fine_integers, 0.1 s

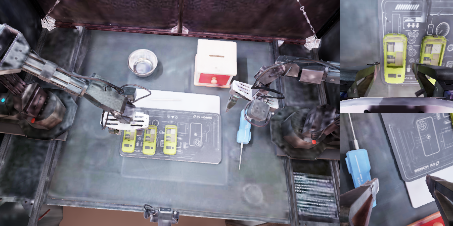R 12 -212 136, -32 29 -90, 26 94 21, 63. L -59 152 55, 0 0 -100, 2 -100 0, 55. Camera -293 4 865, 37 1 -93, 7 -100 2
1208,-21150,13571,-3188,-27394,-3596,6252,-5886,15159,5481,-31382,-328,-33,5549

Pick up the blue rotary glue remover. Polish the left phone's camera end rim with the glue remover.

-279,-25382,12476,39,-28582,-1037,6344,-5892,15143,5507,-31386,-327,-32,5646
